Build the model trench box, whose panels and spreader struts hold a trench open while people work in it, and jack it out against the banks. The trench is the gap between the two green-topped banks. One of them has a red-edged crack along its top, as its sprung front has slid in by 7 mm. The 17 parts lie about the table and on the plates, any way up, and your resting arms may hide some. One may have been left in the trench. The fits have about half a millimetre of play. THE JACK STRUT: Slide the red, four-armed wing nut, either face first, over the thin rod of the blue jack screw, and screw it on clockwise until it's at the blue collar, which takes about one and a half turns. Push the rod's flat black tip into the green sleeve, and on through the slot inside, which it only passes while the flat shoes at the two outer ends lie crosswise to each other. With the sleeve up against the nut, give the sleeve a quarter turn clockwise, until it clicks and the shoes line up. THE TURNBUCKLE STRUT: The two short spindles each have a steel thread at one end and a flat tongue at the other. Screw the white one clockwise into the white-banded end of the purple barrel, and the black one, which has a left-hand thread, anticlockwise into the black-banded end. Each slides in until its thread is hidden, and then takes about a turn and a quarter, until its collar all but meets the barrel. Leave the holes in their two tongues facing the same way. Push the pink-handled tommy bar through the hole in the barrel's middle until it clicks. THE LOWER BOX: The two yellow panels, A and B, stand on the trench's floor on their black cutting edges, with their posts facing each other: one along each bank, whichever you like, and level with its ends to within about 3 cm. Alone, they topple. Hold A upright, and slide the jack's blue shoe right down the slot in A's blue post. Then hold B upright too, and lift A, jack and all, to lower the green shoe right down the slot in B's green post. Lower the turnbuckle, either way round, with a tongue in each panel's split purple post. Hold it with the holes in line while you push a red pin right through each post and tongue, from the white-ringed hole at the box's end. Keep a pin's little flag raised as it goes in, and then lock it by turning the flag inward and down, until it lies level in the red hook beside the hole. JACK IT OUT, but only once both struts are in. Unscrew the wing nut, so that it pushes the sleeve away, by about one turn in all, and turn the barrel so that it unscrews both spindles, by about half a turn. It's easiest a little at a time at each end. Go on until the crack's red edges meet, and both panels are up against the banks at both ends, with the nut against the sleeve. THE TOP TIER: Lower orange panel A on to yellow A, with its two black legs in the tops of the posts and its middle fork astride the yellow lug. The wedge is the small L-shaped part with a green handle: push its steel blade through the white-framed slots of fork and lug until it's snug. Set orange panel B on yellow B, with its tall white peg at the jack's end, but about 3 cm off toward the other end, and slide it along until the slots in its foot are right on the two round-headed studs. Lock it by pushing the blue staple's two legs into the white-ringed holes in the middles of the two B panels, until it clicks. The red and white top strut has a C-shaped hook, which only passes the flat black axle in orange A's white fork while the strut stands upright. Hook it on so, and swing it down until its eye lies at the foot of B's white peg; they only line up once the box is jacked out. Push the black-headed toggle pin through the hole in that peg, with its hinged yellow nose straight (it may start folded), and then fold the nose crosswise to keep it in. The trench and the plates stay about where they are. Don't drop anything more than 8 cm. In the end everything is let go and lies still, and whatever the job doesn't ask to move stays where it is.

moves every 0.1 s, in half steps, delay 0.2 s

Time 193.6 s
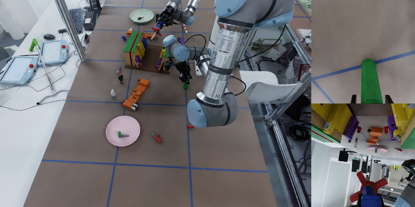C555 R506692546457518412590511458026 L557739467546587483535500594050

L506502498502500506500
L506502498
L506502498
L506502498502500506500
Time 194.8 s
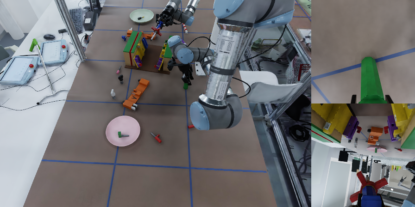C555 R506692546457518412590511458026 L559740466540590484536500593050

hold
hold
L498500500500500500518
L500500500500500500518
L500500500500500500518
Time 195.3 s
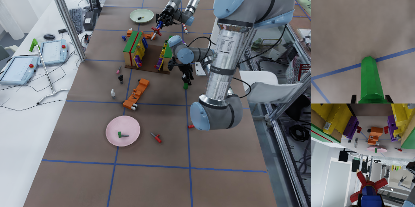C555 R506692546457518412590511458026 L559740466540590484536500593050

L500500500500500500518
L500500500500500500510
hold
hold
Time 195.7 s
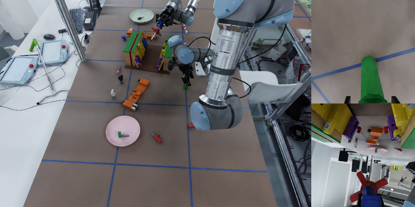C555 R506692546457518412590511458026 L559740466540590484536500593068

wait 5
L488500505498500494500
L478498507495498488500
L474500507495498486500
L468502509493498482500
L464504512493496478500
L464506512493496478500
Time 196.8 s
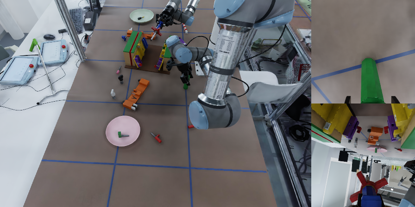C555 R506692546457518412590511458026 L558740466543589483536500593067

L465512514491496474500
L466518512491494472500
L470520511491494472500
L476524509491494472500
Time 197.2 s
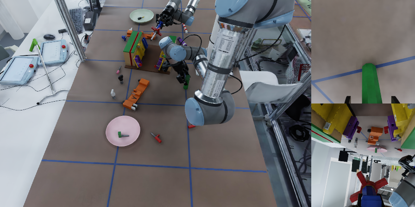C555 R506692546457518412590511458026 L554741467551584481535500594067

L482526507491494474500
L488528505491496474500
L492522502493496480500
L496522502495498486486
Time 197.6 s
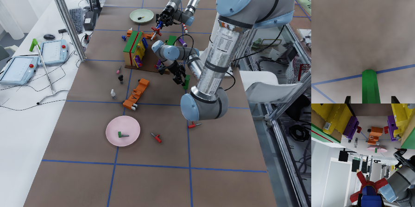C555 R506692546457518412590511458026 L551744468561577479533500595067

L500520500498498490486
L502520500498498494486
L502520498
L504518500498500498493
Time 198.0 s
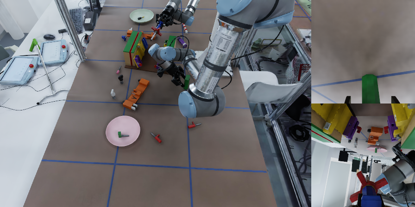C555 R506692546457518412590511458026 L551746469566572478532500595067

L506518500
L508516500
L508514500
L506514500
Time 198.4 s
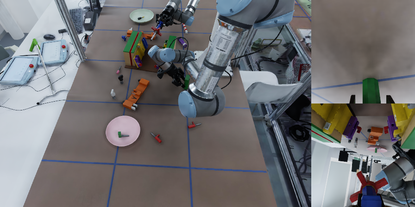C555 R506692546457518412590511458026 L551749468567571478531500595053

L506512498
L506512496
L506510496
L506510496
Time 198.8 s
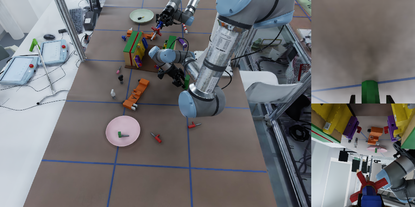C555 R506692546457518412590511458026 L552750468567571478532500595053

L506508498
L506508498
L506508498
L506508498
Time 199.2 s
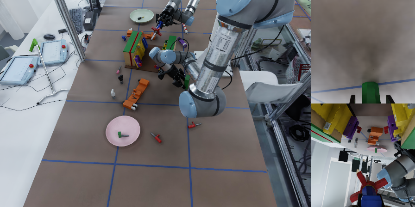C555 R506692546457518412590511458026 L552751468567571478532500595053

L506508496
L506508496
L506508496
L506508498
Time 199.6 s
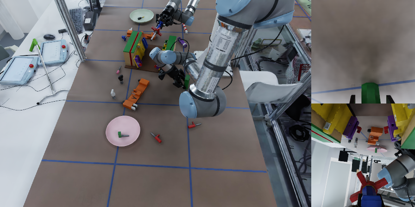C555 R506692546457518412590511458026 L553752468567571478532500595053

L506508498
L504506498500498500460
L502506498500500500460
L502504498500500500460
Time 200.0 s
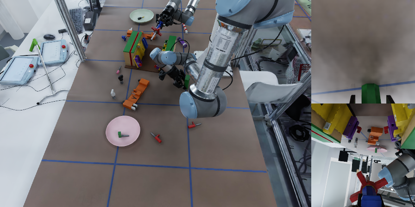C555 R506692546457518412590511458026 L553753468567571478532500595053

hold
L502502498500500498460
L502502498500500500469
L500500500500500500469
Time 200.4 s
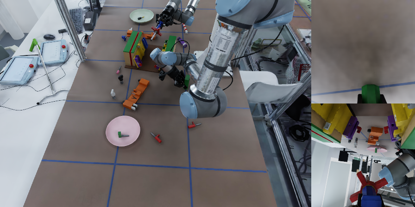C555 R506692546457518412590511458026 L554753468567571478532500595031

L500500498500500500469
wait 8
R512496505500494500490 L500492500
R523492511502486502490 L500482500
R523490511502484502490 L500480500
R531488513502482502490 L500470500
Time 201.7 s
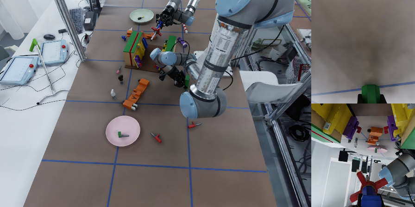C555 R506692546457518412590511458026 L554753468567571478532500595031

R535488512502480500490 L498464500
R539490514502478500490 L496456500
R543490516502478500490 L496452500
R541490516500480500490 L496454500
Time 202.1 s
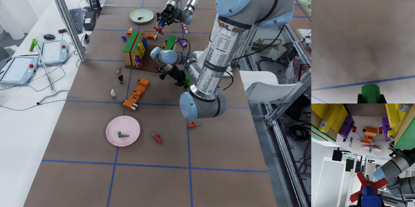C555 R509691547463519409593512465026 L554751468567571478532500595031

R539492510500478502490 L494452502506502500490
R536494504500478502490 L492452506514504499490
R532494501502478502490 L490452508520504499490
R524498499502484500490 L488452511526506501490
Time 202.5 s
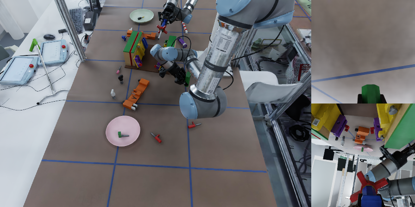C555 R514690549471520406596512473026 L554746467567571478532500595031

R516498497502488500490 L487452513528506501490
R508500498500494500490 L485452515530508503490
R504500500 L483452515530508503490
L487460513524508503490
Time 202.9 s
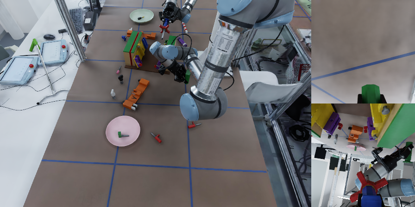C555 R518689549479520404598512481026 L553740469567573483534490594031

L485460513526508503490
L485460515526508503490
L481458517530508503490
L481456519530510505490
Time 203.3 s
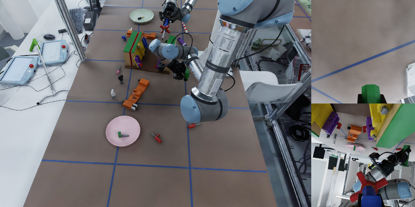C555 R518690549480520404598512482026 L552735470566575489537480591031

L479456519532510505490
L477456521532510507490
L477456521534510506490
L477458521532510507490
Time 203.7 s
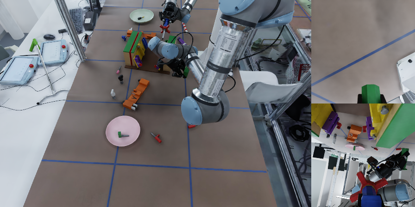C555 R518689549480520404598512482026 L550730472564576496541470586031

L475460523532510507490
L475460525532512509490
L473462525532512509490
L475464525530510509490
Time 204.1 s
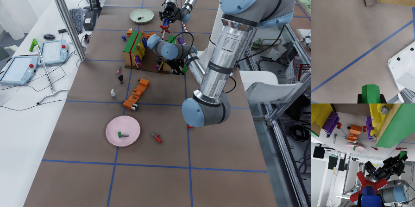C555 R518689549480520404598512482026 L547725475562578504545460580031

L473464525530510509490
L473464527533512511490
L471464527533512511490
L473468525531512511490
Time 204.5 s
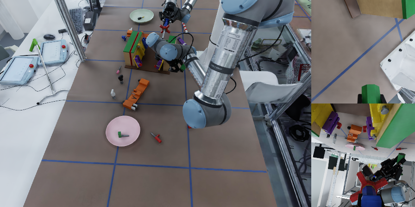C555 R518689549480520404598512482026 L544722478560579511550452572031

L471468527531512513490
L471470527531512513490
L469470529533512513490
L471472525529510513490
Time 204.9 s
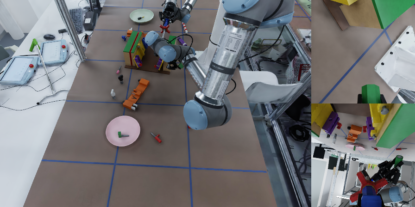C555 R518690549480520404598512482026 L541718481557580519556445562031

L471474525529510513490
L469474527529510515490
L467474530531512515490
L471478527529510515490
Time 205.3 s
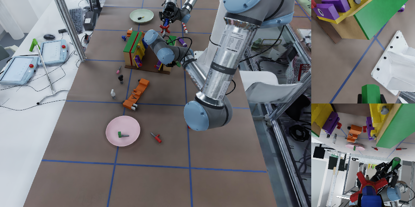C555 R518690549480520404598512482026 L538715484554580526562441552031

L469478527529510515490
L469478527529510517490
L467478530529512517490
L469480525527510515490
